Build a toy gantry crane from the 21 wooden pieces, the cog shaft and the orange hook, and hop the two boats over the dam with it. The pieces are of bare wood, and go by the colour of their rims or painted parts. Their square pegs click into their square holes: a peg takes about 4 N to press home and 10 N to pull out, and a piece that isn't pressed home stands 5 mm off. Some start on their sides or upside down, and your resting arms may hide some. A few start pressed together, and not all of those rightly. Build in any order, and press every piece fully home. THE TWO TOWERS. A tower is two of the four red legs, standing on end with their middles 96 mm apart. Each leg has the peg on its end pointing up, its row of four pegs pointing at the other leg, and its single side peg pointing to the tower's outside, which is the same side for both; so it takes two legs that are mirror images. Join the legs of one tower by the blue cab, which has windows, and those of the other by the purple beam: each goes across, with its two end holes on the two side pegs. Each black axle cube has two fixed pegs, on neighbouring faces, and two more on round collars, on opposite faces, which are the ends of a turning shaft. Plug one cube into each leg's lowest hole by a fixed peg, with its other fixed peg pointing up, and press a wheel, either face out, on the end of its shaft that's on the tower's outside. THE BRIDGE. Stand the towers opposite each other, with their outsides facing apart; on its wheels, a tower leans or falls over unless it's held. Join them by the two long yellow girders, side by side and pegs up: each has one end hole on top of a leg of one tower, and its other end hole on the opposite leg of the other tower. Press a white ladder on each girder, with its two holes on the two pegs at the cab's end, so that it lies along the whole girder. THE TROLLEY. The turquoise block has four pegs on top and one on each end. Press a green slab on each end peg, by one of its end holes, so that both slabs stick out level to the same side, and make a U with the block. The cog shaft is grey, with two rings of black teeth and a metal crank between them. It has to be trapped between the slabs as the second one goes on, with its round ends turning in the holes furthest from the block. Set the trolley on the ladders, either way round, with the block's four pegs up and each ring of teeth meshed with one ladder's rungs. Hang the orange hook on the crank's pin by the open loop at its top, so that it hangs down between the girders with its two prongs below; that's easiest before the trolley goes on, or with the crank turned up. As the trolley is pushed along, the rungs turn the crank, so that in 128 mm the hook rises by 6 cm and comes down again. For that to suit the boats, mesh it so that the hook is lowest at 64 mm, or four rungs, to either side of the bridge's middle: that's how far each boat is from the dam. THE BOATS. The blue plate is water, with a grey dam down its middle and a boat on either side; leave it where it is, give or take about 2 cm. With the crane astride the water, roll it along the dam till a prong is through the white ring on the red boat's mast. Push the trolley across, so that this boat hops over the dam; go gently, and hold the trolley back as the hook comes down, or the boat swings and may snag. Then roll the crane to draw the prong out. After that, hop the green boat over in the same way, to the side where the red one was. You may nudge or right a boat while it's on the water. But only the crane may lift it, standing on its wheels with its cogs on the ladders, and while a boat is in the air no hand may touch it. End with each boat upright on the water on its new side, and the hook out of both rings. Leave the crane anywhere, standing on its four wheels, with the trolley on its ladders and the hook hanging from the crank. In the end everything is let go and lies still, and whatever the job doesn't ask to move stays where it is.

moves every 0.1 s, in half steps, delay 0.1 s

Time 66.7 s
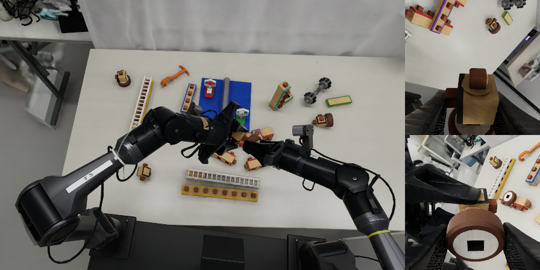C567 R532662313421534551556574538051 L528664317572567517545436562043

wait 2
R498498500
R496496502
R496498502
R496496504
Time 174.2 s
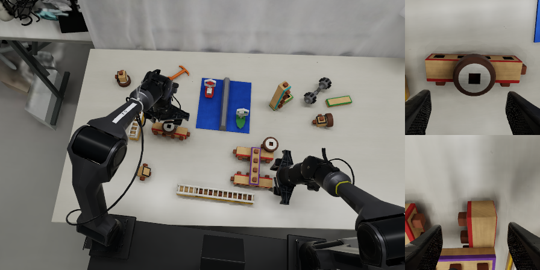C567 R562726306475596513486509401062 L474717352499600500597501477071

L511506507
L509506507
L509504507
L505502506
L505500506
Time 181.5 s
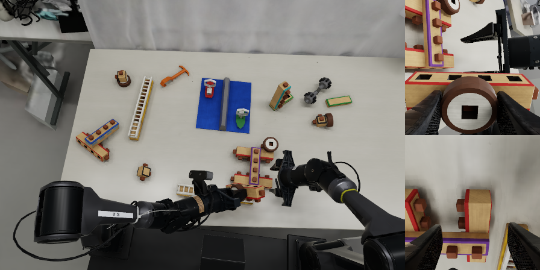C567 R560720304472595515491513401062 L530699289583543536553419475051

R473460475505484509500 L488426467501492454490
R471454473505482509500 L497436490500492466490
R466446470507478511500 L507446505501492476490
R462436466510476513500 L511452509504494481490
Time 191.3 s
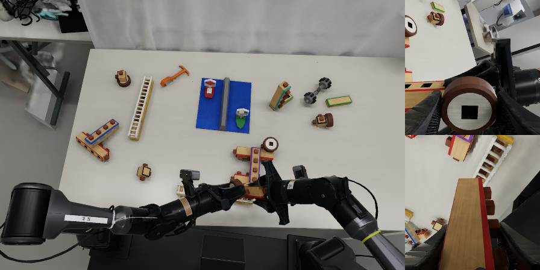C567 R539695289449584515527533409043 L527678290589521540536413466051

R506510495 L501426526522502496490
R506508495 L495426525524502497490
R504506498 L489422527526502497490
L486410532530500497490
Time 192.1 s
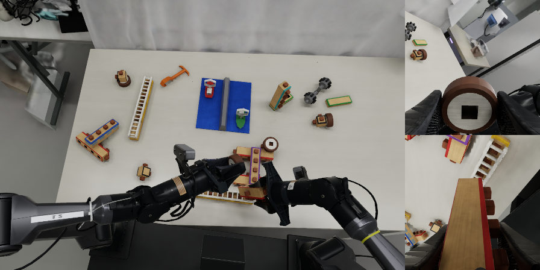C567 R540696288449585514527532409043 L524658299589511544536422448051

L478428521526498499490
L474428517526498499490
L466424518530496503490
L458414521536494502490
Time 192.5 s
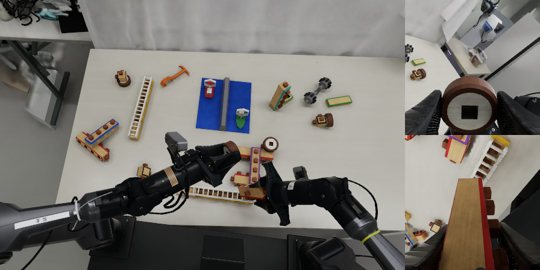C567 R540696288449585514527532409043 L520648303588506547537430439051

L452410520539492504490
L448412518539490506490
L451420514537490506490
L447424512535490506490
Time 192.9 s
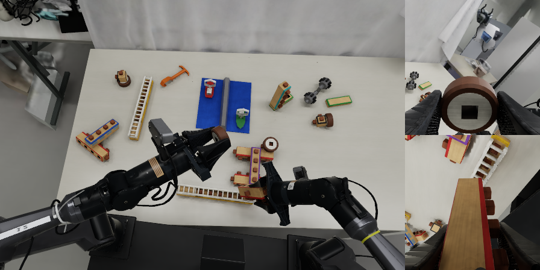C567 R540696288449585514527532409043 L512635307586498551542447427051

L441424511535488508490
L449434508531488509490
L464458518530488519490
L475482529527486527490
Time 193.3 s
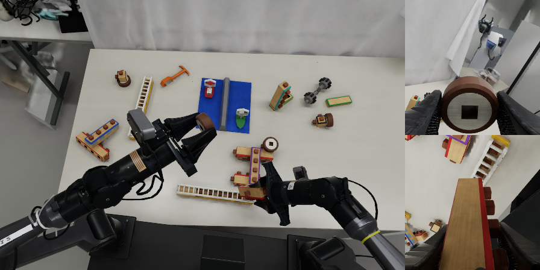C567 R540696288449585514527532409043 L504626310583494556549461422051

L493514543520488536490
L508538549512490539490
L511536543508492531490
L515550547502494534490
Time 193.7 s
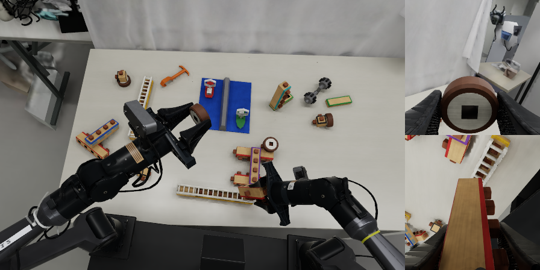C567 R540696288449585514527532409043 L503630316580505560560478423051

L514554549502494534490
L511548545502496532490
L509552547502496532490
L508560551500496534490
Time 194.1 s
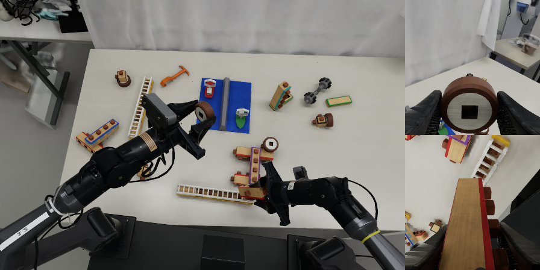C567 R540696288449585514527532409043 L506641324576522562565489425051

L503550546499496530490
L499554546497496530490
L496558549498498532490
L495556547498498532490
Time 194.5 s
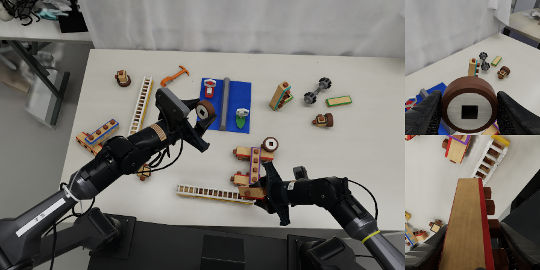C567 R540696288449585514527532409043 L506652331569536562567499426051

L491558545496500533490
L489562544493498531490
L485560544495500531490
L483562542493500531490
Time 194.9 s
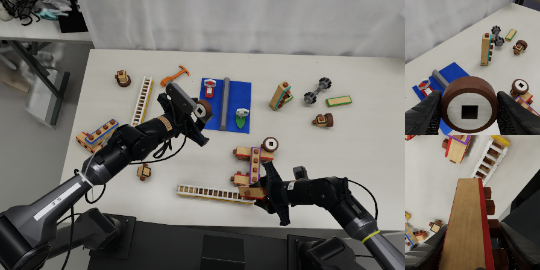C567 R540696288449585514527532409043 L504664338561551560566508426051

L479564543494500533490
L478562539493502531490
L472564539491502531490
L470566538489504531490
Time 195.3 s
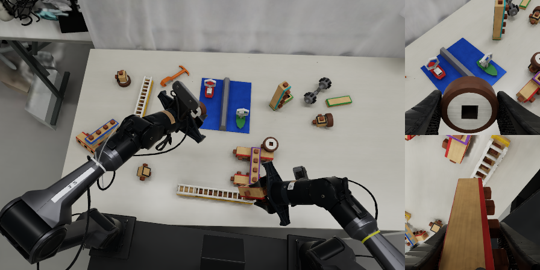C567 R540696288449585514527532409043 L501675343553563557564514425051

L470562536489504529490
L465564532487504530490
L461566531487504530490
L461566529487504530490
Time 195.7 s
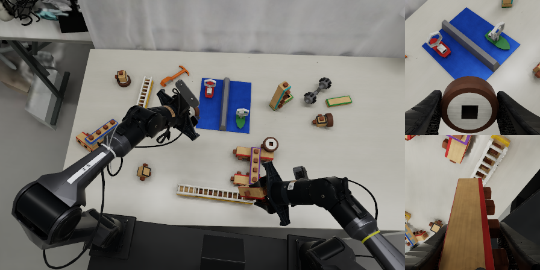C567 R540696288449585514527532409043 L495688348541577549559518422051

L457566525485506530490
L454566523483506528490
L452564522483506528490
L450566518483506526490
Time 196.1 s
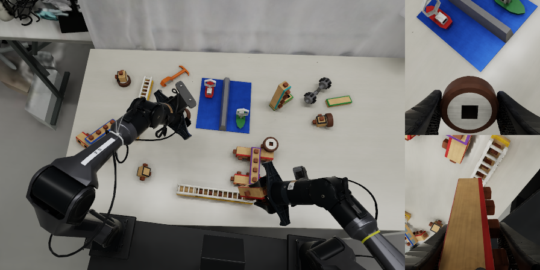C567 R540696288449585514527532409043 L489699350531586541554519418051

L447566514481506526490
L447564512481508524490
L447564508479508525490
L442564505477508525490
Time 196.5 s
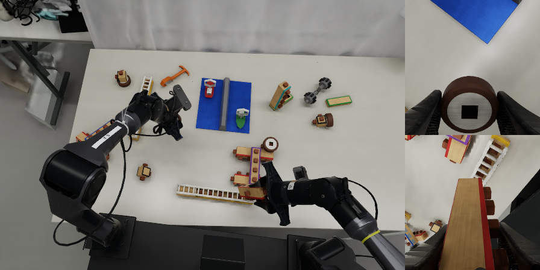C567 R540696288449585514527532409043 L480712351519594527548515414051

L444560502476508523490
L441560499476508521490
L441560497476510519490
L443558494476510519490
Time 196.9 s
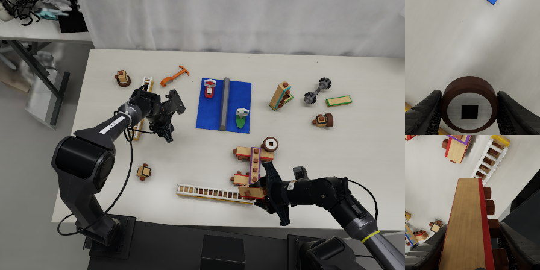C567 R540696288449585514527532409043 L471723351509599513543508410051

L459540497483508514490
L470534497487504510490
L478532499491504507490
L480532498493504507490
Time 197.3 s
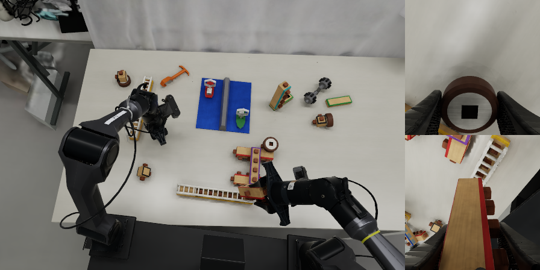C567 R540696288449585514527532409043 L466729350505600505540503409051

L482528500494502505490
L484524502496502504490
L486520502
L490516503
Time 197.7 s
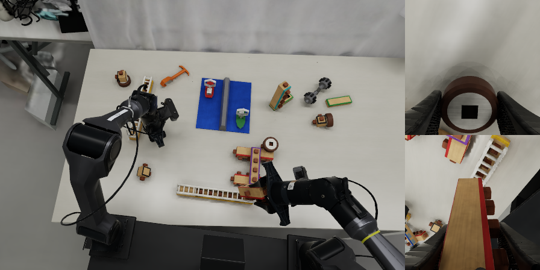C567 R540696288449585514527532409043 L464734349502600501539500408051

L492516503
L492516501
L492516501
L492516501
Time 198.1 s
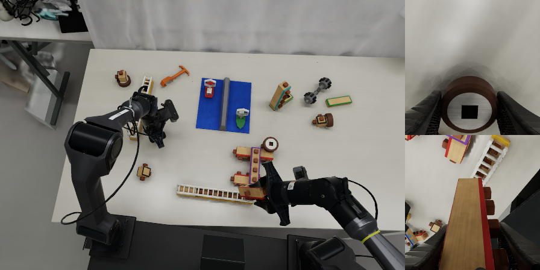C567 R540696288449585514527532409043 L464735349502600501539500408051

L492514503
L492510503
L492506501
L492504501498500502509
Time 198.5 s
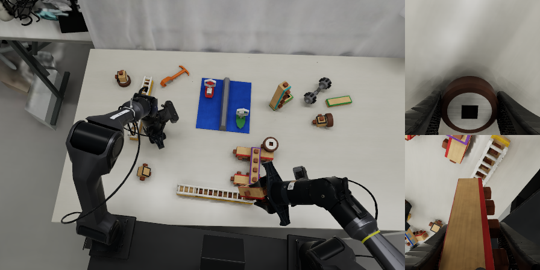C567 R540696288449585514527532409043 L464737349502600501539500408051

L494504501
L494502501498500502521
L496502502500500502520
L498500502500500500510
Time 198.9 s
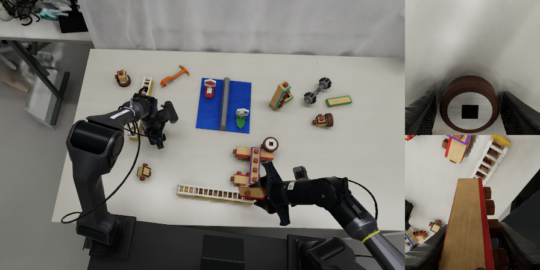C567 R540696288449585514527532409043 L463738349501600501539500408071

hold
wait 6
L500476500
L498454500
L484434502500494498500
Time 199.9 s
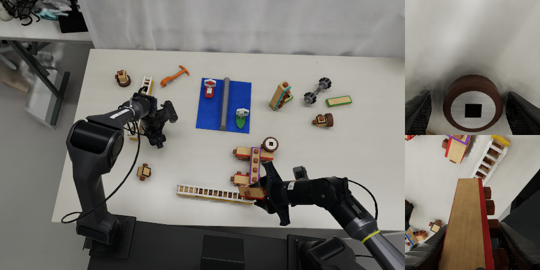C567 R540696288449585514527532409043 L463736349501600501538500408071

L470424505502490498500
L449434510503482494481
L435444511503478492481
L431452510503474492490
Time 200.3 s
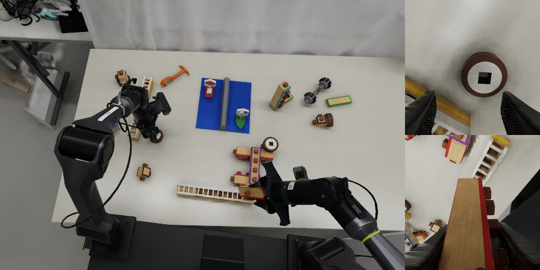C567 R540696288449585514527532409043 L457727351503600502544501410057

L428456506505474491500
L428456504505474489500
L426458502507474489500
L449470498503482492500
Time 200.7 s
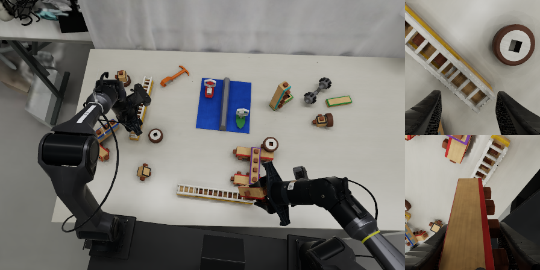C567 R540696288449585514527532409043 L444720354506600506557501418052

L451470496503482492500
L445468490505478491500
L431460492507474491500
L451470492505482493500
